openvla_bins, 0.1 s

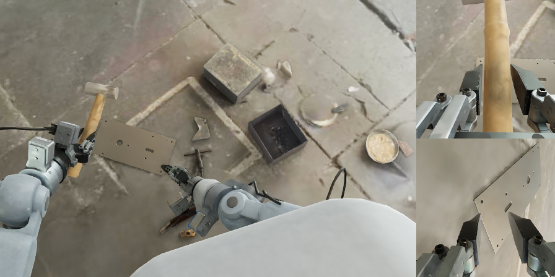R -111 86 1185, -62 -27 74, -50 -59 -63, 30. L -289 -15 1060, 18 -43 88, 96 26 -7, 29. Camera 1195, 0 -29 -96

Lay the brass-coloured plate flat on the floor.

131 129 123 128 128 128 75 128 128 128 128 128 128 0
